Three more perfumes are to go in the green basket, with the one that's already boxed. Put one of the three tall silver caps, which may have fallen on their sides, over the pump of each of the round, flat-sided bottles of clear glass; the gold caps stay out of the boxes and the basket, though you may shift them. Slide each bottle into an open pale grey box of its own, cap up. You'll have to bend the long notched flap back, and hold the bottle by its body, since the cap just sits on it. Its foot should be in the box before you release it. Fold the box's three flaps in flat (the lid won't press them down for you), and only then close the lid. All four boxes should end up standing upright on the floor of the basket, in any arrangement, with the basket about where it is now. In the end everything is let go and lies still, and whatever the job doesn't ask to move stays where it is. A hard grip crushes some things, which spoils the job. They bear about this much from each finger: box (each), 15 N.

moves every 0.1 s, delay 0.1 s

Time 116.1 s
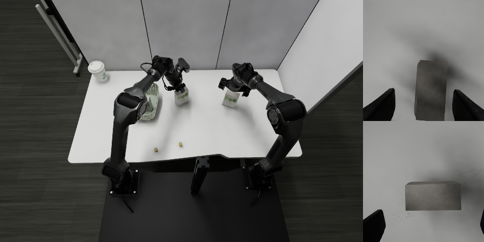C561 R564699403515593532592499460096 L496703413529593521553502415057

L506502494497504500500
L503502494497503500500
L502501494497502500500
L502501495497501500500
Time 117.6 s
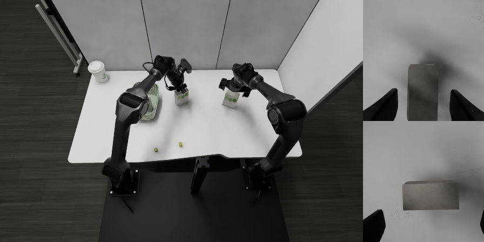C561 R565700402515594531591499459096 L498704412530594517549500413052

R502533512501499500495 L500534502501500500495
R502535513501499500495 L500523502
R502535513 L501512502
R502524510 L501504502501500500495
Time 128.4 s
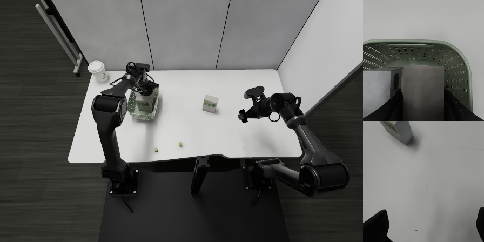C561 R573686361485590540593500536088 L452709413504593535599500489036

L501510496
L501507496
L501506497
L501506496499501500514
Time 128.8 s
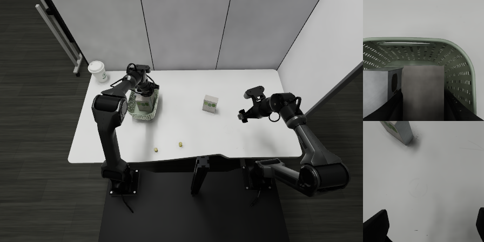C561 R573686361485590540593500536088 L452710413504593536599500489036

L501506497499501500508
L501505497
L501504497
L501503497
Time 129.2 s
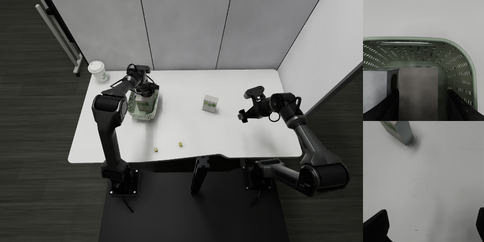C561 R573686361485590540593500536088 L452711413504593536599500489046

L500502497
L500484497
L500466497
L514462496
L528464496502502499500
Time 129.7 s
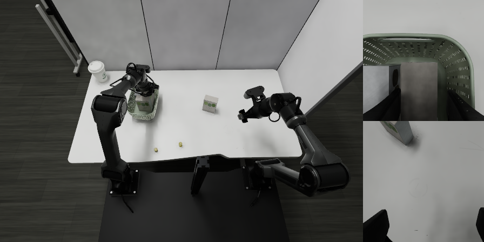C561 R573686361485590540593500536088 L452707412504594534599500488046

L539475494502502499500
L542483493502502499500
L542486493502502500500
L527488496
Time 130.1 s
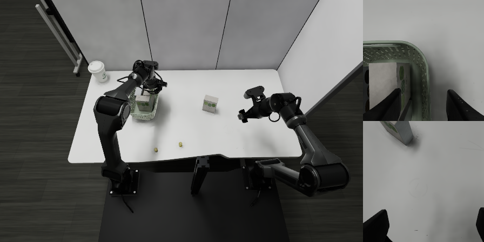C561 R573686361485590540593500536088 L465701410506593536599500484046

L527489497502501500500
L531490496502501499500
L538490495
L529494496
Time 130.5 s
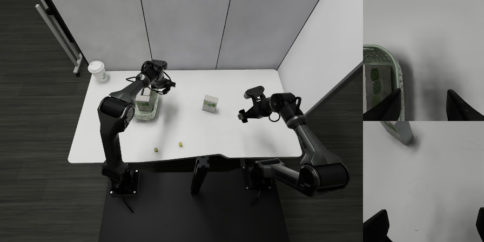C561 R573686361485590540593500536088 L476698408508592538598500482046

L529497496501501500508
L531498496501501500508
L538497495501502500505
L528497496
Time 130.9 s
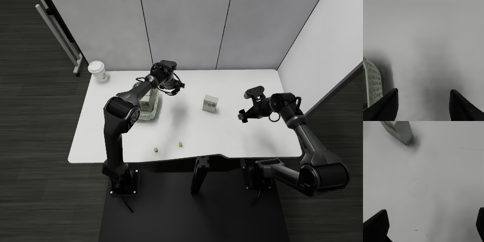C561 R573686361485590540593500536088 L487697407509592539598499479052

L528498496501501500511
L531499496501500500511
L539499495502501500506
L529499496
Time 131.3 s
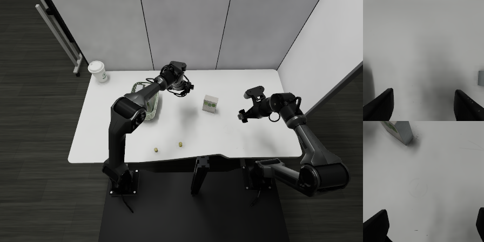C561 R573686361485590540593500536088 L499697405511591540597499476061

L528500496501501500510
L531500497501500500510
L538501496501501500506
L528501496
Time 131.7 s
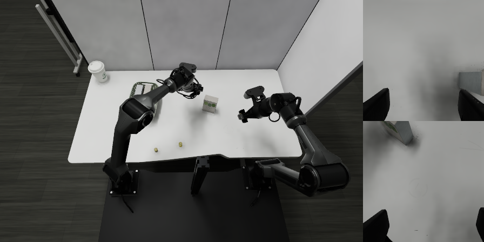C561 R573686361485590540593500536088 L510698403512591541596499473070

L528503495501501501511
L530504496501500500511
L535505496502501500506
L527504496
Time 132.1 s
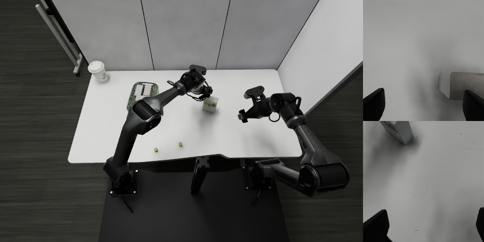C561 R573686361485590540593500536088 L521699402514590541596499471080

L522503497501500500510
L518502499501500500510
L517501500501499500506
L515501499
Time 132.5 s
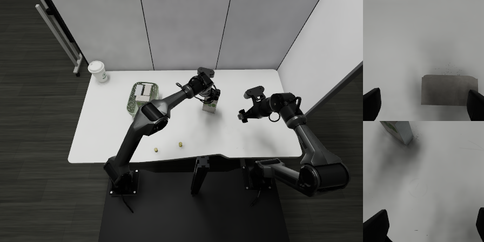C561 R573686361485590540593500536088 L530701400515590542595499468088

L512501499501499501500
L509501499
L508500500
L507500500500500500500
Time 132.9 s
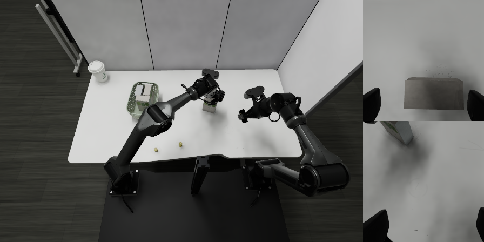C561 R573686361485590540593500536088 L535702399515589542595500468089

L507500500
L506500500
L504499500
L502499499
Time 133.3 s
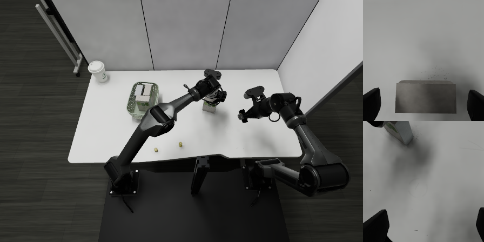C561 R573686361485590540593500536088 L537703400515589543595500467089

L500498500
L500498500
L499498500
L499498500
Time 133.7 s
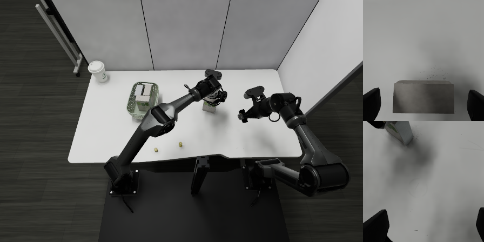C561 R573686361485590540593500536088 L537703399515589543595500467089

hold
hold
hold
hold
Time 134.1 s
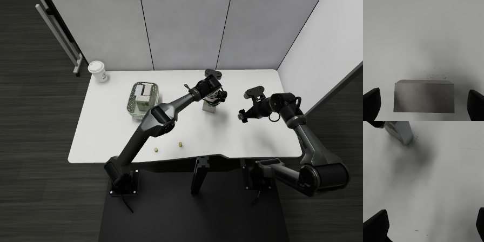C561 R573686361485590540593500536088 L537703399515589542595500468089

hold
L500511501501500500495
L500522502501499500495
L500530503
L501530504
